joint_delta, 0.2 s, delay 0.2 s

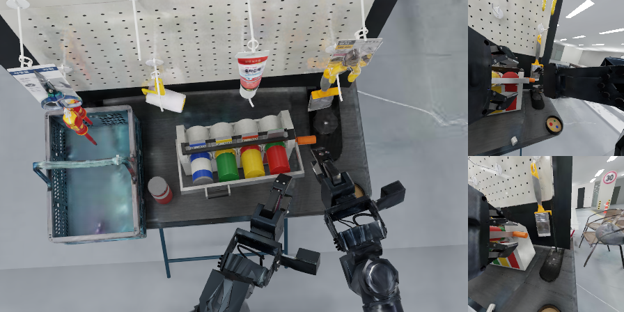R joints -8 -16 10 -88 -112 8 -27, 590 -189 197, 86 30 -42, -42 -5 -91, 40. L joints -28 11 -67 -93 -48 43 -16, 523 -110 230, 82 -44 -35, -42 -5 -91, 65. Camera 280 4 1603, 22 -1 -97, -4 -100 0

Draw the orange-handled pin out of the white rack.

R485503506521501501508499 L499500499501500500499499
